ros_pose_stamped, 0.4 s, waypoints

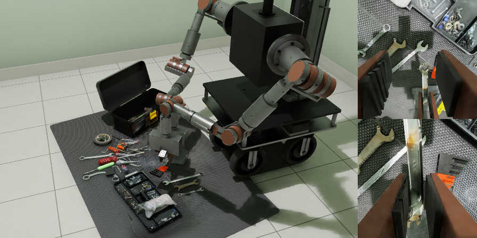R 397 -14 135, 14 16 -98, 76 -64 0, 12. L 452 79 194, 1 0 -100, 76 -65 1, 37. Camera 871 1412 1381, -28 -78 -56, -94 34 0
right_pose: {position: {x: 0.3974, y: -0.0143, z: 0.1350}, orientation: {x: -0.902, y: -0.419, z: -0.098, w: 0.045}}
right_gripper: {position: 0.0120}
left_pose: {position: {x: 0.4523, y: 0.0788, z: 0.1939}, orientation: {x: 0.907, y: 0.420, z: 0.005, w: 0.003}}
left_gripper: {position: 0.0372}

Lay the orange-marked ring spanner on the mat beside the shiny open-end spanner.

right_pose: {position: {x: 0.3946, y: -0.0061, z: 0.1348}, orientation: {x: -0.902, y: -0.419, z: -0.098, w: 0.045}}
right_gripper: {position: 0.0000}
left_pose: {position: {x: 0.4466, y: 0.0559, z: 0.1582}, orientation: {x: 0.907, y: 0.421, z: 0.004, w: 0.001}}
left_gripper: {position: 0.0362}
